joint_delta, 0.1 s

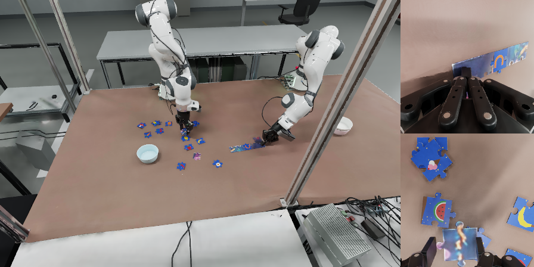R joints -28 16 33 -146 -23 158 -103, 446 -451 42, 1 1 -100, 77 63 1, 54. L joints -20 56 -22 -87 -29 157 -6, 588 8 16, 1 -57 -82, 1 -82 57, 0. Camera 1492 -486 987, -73 9 -68, 12 99 0

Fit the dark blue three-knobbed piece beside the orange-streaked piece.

R560546474569488468592488 L498508500507500500500499
